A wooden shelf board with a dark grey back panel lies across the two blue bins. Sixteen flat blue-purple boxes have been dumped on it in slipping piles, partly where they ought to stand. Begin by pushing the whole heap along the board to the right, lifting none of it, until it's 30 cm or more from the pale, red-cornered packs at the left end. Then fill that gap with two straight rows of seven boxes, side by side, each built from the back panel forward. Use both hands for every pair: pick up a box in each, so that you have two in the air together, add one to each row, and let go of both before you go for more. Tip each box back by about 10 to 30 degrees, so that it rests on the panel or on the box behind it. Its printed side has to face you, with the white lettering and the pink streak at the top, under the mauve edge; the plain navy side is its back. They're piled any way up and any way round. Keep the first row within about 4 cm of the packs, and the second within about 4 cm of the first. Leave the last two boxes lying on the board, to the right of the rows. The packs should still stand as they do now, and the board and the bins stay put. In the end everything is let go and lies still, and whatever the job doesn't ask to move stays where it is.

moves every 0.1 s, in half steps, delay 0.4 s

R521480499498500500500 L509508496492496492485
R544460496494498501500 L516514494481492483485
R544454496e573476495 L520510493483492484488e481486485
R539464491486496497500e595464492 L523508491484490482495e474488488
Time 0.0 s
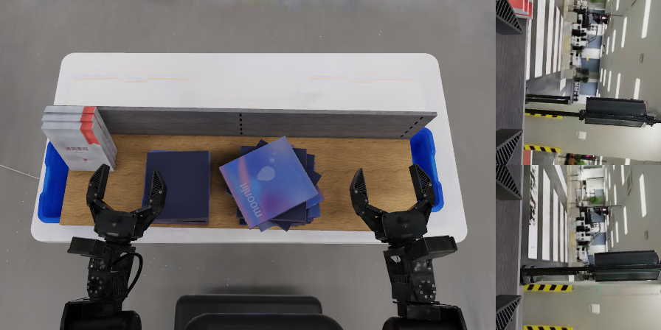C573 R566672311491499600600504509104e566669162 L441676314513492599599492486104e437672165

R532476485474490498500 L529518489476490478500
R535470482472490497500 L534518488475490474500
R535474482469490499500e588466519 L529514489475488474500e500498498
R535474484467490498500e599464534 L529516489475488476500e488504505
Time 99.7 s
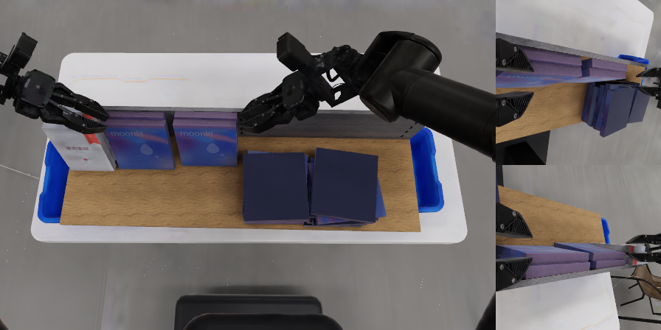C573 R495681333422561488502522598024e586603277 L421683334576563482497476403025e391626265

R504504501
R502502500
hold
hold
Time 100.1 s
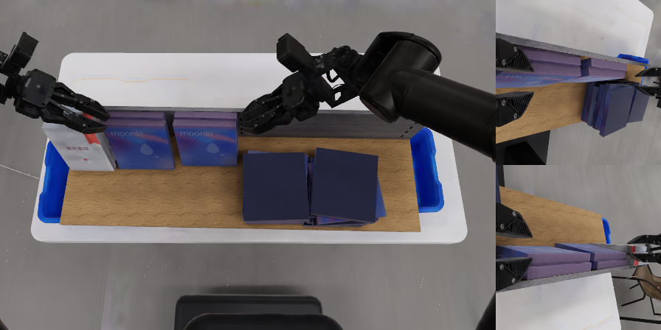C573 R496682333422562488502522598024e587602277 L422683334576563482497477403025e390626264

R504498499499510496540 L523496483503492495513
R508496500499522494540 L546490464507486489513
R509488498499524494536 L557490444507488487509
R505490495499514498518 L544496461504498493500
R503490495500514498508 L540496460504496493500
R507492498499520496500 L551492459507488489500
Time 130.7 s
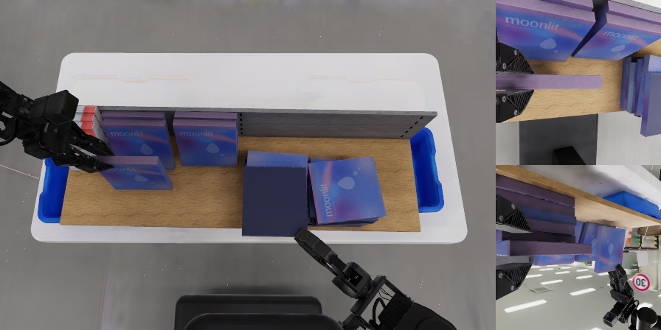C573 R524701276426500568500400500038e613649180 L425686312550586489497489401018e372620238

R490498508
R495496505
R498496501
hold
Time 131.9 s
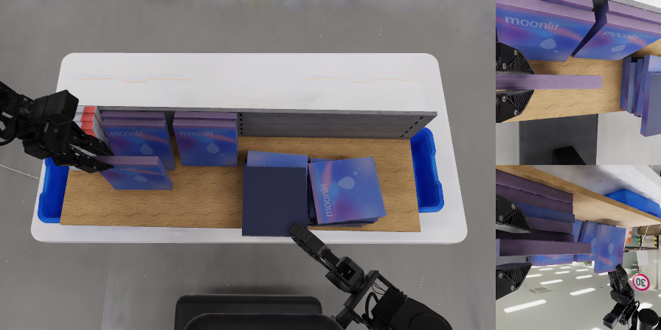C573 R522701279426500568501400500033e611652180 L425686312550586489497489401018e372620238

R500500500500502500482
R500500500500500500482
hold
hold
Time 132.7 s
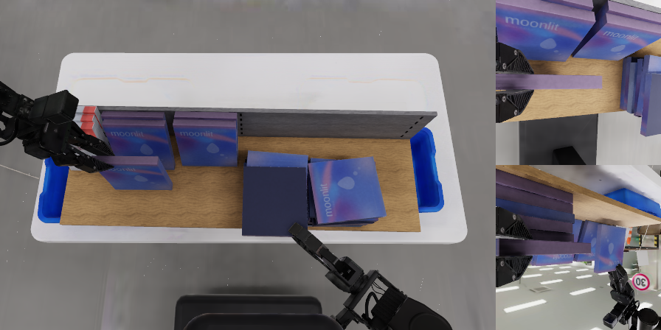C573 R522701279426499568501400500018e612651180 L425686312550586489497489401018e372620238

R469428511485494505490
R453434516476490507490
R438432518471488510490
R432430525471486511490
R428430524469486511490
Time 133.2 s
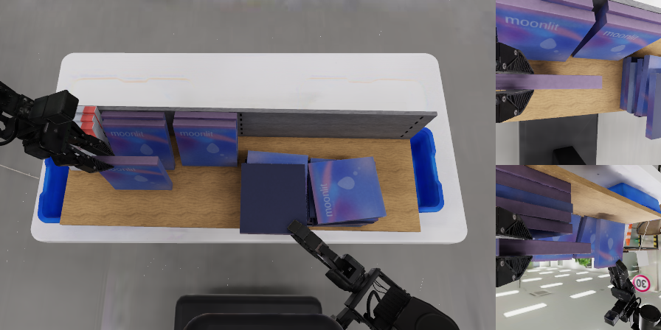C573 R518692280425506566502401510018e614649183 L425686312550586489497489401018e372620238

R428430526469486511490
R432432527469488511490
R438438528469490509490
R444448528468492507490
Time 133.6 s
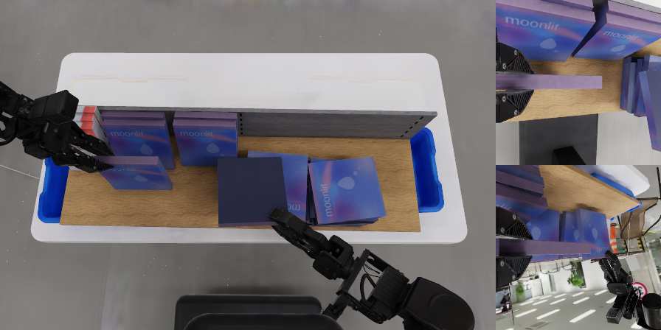C573 R507683284420516557505406533018e615652189 L425686312550586489497489401018e372620238

R448458527466492506490
R454466528466494504490
R458472529467494502490
R459474527465494502490
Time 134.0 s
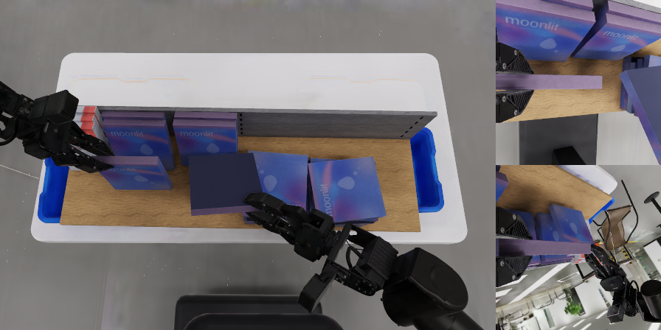C573 R494673290415527545506421560018e607664201 L425686312550586489497489401018e372620238

R460478530465496500490
R460480530465496500490
R461480528465494500490
R468490529466496498490
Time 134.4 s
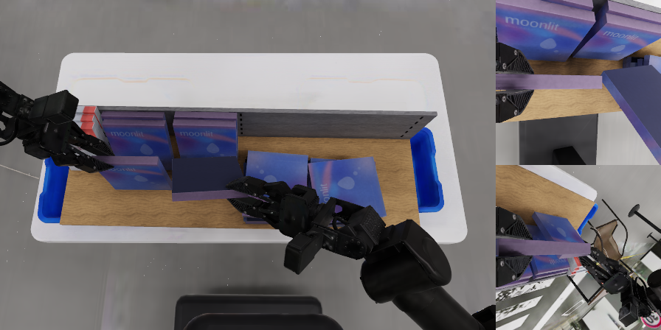C573 R487671295414537534504438578018e599672214 L425686312550586489497489401018e372620238

R475500529464498496490
R485516529465500494490
R491524531465502492490
R497534528468502488490
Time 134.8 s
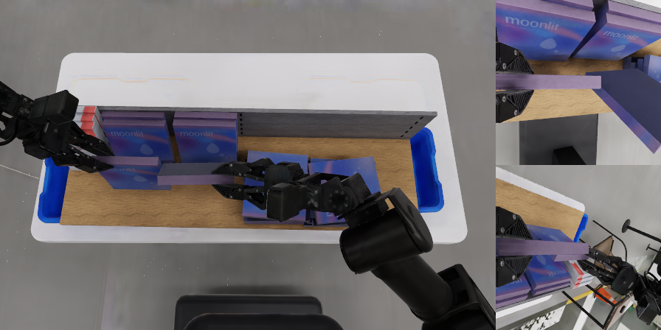C573 R481670300414546520501462592018e588675231 L425686312550586489497489401018e372620238

R500530525474502490490
R502526519479502493490
R498514510488500497490
R499512506489500495490
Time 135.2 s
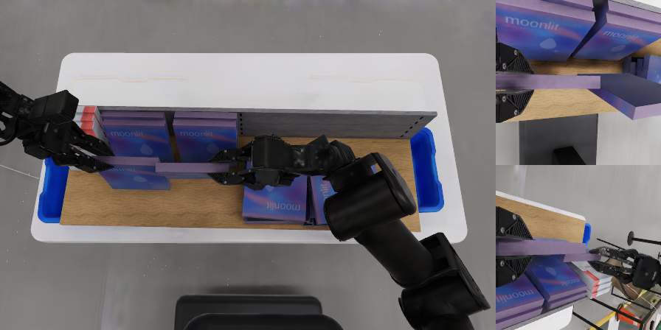C573 R480675306417556508501487599018e581673243 L425686312550586489497489401018e372620238

R499514506487500495490
R498512508489500495490
R497510505490500498490
R497508503492498498490
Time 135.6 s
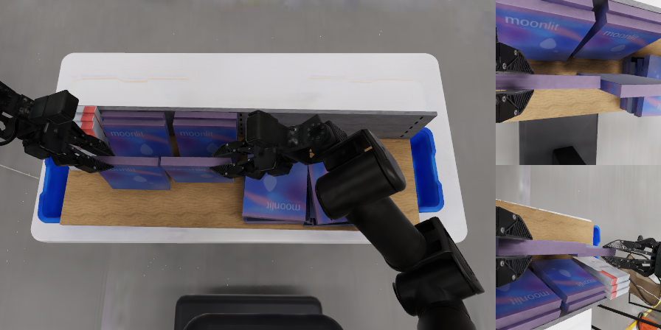C573 R481680309421561502503500600018e578670250 L425686312550586489497489401018e372620238

R497510503490498498490
R499510506490500498490
R497506503494500499490
Re504492509
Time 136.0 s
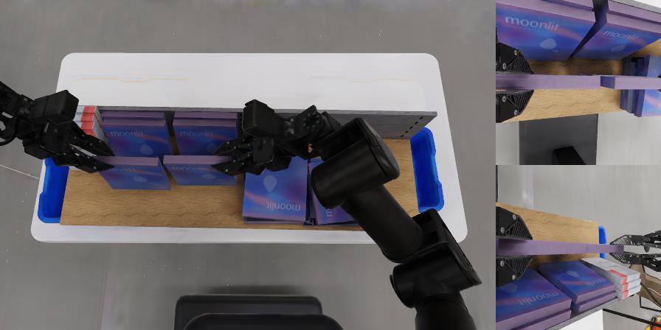C573 R481683311422563499503506600018e577669252 L425686312550586489497489401018e372620238

R495498495e505492505
hold
hold
hold
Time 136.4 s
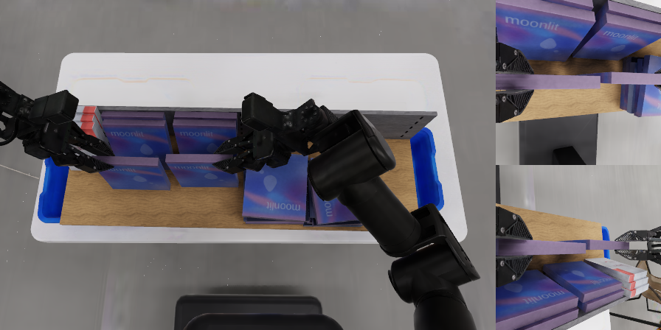C573 R481684312423563496503510599018e576668254 L425686312550586489497489401018e372620238

hold
R498508516 L500510516
R501518529 L501518531
R501518529 L499518529
R499516522 L497516522
R497512520 L495514519
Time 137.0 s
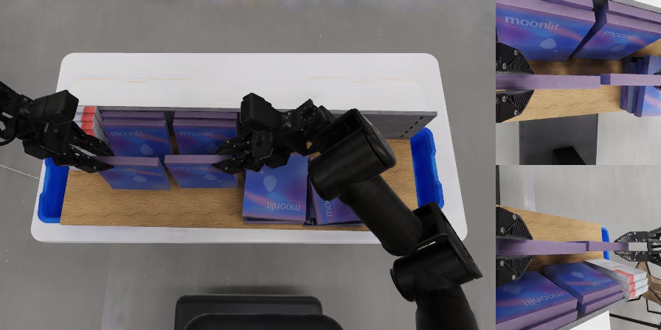C573 R481685313423563496503510599018e577667255 L425686313550586489496489401018e373621239

R500512518 L496514516
R501510515 L497512514
R500506508 L498508508
R498506508e506490508 L497510505
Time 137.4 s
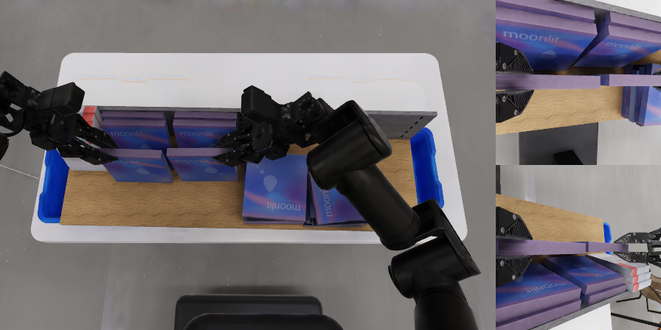C573 R481688318423563496503510599018e576666256 L426690319550586489496489401018e375623243

R498508510e506490510 L498512508
R505512514 L498516510
R504510511 L498516508
R501508504 L498512501
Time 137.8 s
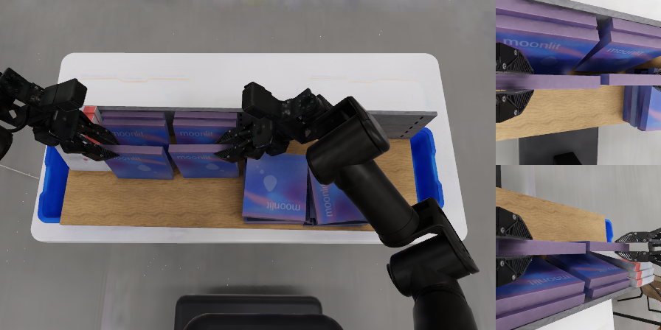C573 R481690320423563496503510599018e575665257 L426691321550586489496489401018e376624246

R500506502 L498512500
R500504502 L498512500
R500504500 L498512500
R500506500 L498512500
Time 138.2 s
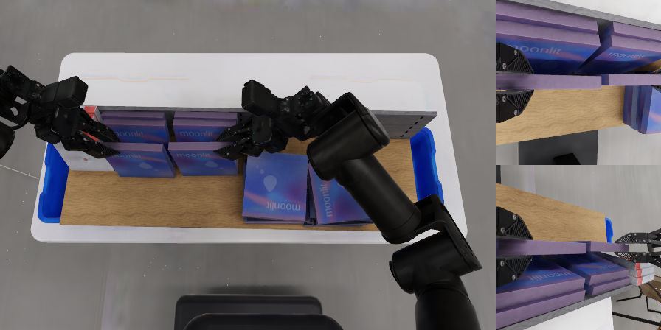C573 R481691322423563496503510599018e576665258 L426691322550586489496489401018e377625247

R500506500 L498512500
R500504500 L498512500
R500504500 L498512500
R500504500 L498512500
L498512500
L498512500
L498512500
L498512500
R500498502500500500514 L498508500498498501514
R499494504500500500507 L500504498498498501507
R504490511494500501506 L499500504493498502505
R506486518490500500500 L495496513489500502500
R509486523489500502500 L493496519487500501500
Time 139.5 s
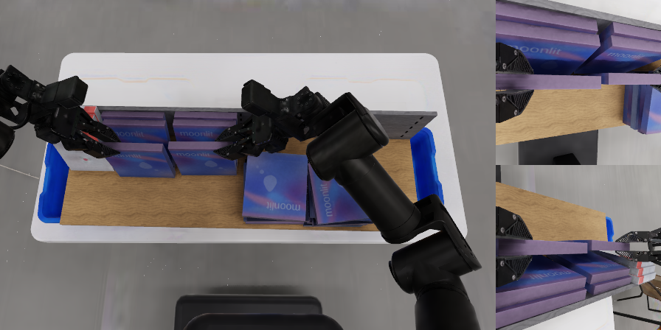C573 R481691322423564496503510599022e575664259 L426692322550586488496489401022e378625248

R507486522489500502500 L489498520487498501500
R514484520491500502500 L487492521487498501500
R519478523494502501500e509472523 L484488523487498501500
R529472525e521472517 L481478520494498501500
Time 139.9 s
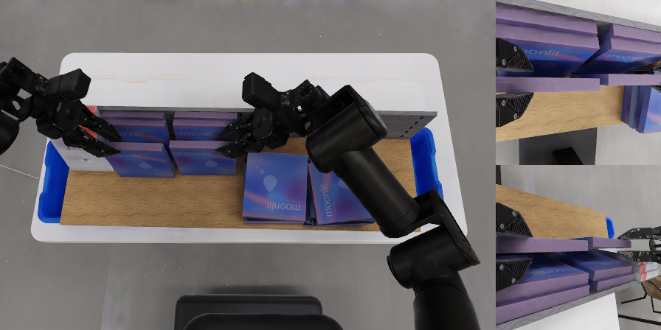C573 R482691324423563492503517599025e574662261 L426691324550585483496482402025e380625252

R537470525 L476472513
R547462517 L468458513
R555448511 L465446516
R536460513 L476464515e502474509
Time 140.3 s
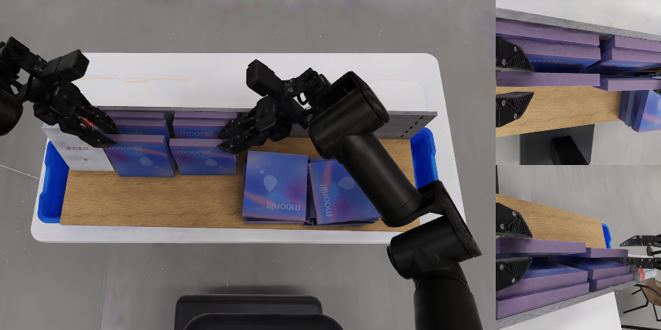C573 R485688326423562487503523597024e576658264 L423687328550583476496475403025e385625258

R513480507 L490490508e499484504
R501490502 L492506498
R501492502 L494504499
R501492502 L494504499
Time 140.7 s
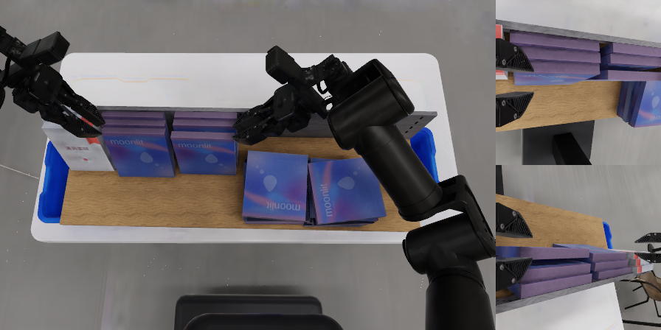C573 R493682328423563488504523597025e579655265 L419679330550583477496475403025e386623260

R502492500 L496504499
R501492502 L496504499
R501494502
hold
hold
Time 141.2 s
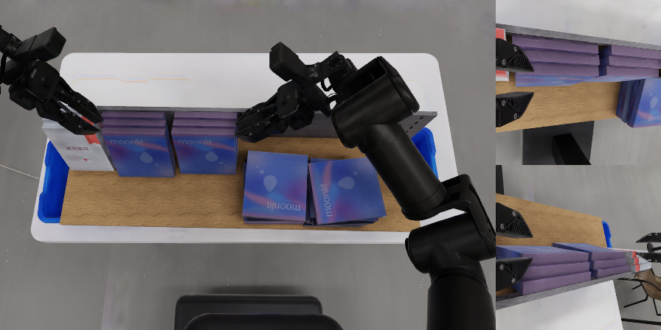C573 R493682328423562488503523597025e580655265 L418679330550584477496475403025e386621260

hold
hold
R506504501501512496540 L525496483504492491512
R512510503499524494540 L549494466510486482512
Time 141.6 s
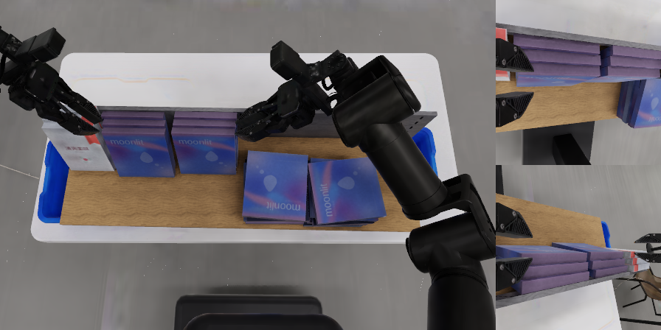C573 R493681328423562488503522597025e581655265 L418679330550584477497475403025e384621258

R511510498499522496536 L549492460510490484510
R513512499499524496518 L555492458508492483500
R514512501499528494508 L562490457511488480500
R509510498499524496500 L552494461509490481500
R505508497499522496500 L553494459509490481500
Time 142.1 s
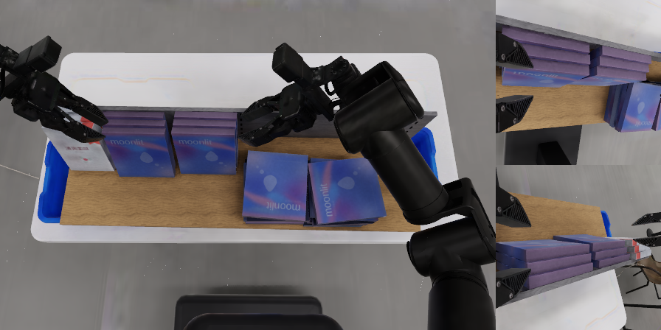C573 R495682329424565497516522596062e581657263 L424679326559580486503480402036e379621250

R508510500499526494500 L560492457511488480500
R506508499499522496500 L551492459510490484500
R507508498499522496500 L555492460508490483500
R510510500499528494500 L560492457511488480500
